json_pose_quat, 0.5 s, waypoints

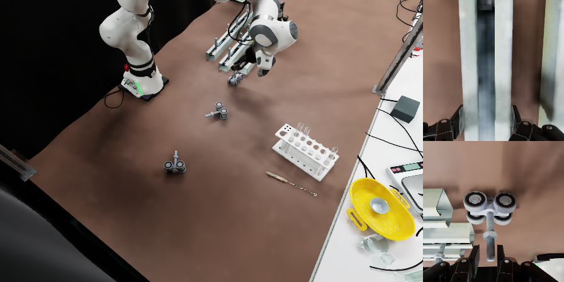R 352 -271 94, -70 -3 -71, 2 -100 2, 24. L 349 197 27, 0 0 -100, -100 -1 0, 57. Camera 843 -1145 870, -36 46 -81, 84 54 -7
{"right": {"position": [0.352, -0.271, 0.094], "rotation": [0.011, 0.925, 0.008, -0.380], "gripper": 0.024}, "left": {"position": [0.349, 0.197, 0.027], "rotation": [0.003, -0.711, 0.703, 0.000], "gripper": 0.057}}

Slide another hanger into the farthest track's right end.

{"right": {"position": [0.353, -0.271, 0.089], "rotation": [0.002, 0.933, 0.007, -0.361]}, "left": {"rotation": [0.003, -0.711, 0.703, -0.001], "gripper": 0.030}}
